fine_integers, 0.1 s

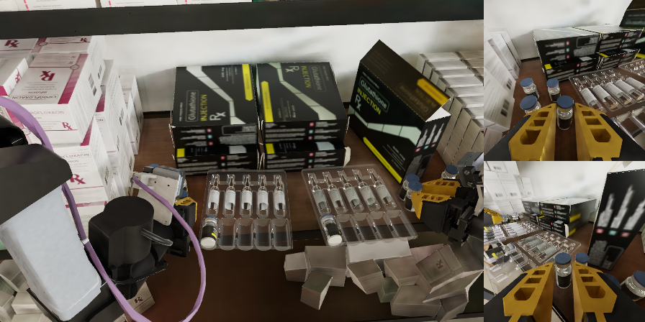R 321 -322 61, 76 62 -18, 63 -78 -1, 20. L 345 75 52, 90 -35 -28, -36 -93 -1, 20. Camera -86 6 569, 70 -6 -71, -8 -100 0
32101,-32191,6144,-20110,-6978,-16641,1974,34482,7533,5154,23130,-4429,17389,2016

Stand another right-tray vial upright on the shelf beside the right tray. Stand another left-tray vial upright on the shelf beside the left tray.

32013,-32100,6311,-19951,-7087,-16685,804,34779,7523,5651,22920,-4301,17670,832
